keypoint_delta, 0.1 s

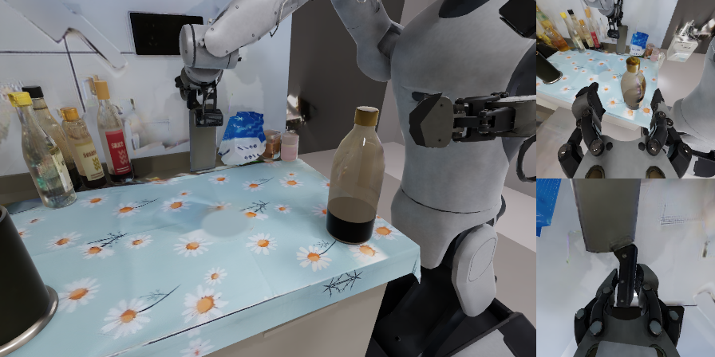R -206 139 788, -37 49 79, -91 -3 -41, 29. L 224 91 374, -64 23 73, 75 0 66, 83. Camera 366, 1 45 89, 100 -3 0

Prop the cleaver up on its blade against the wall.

R500503500532502513472501487 L500500500497500497503500503
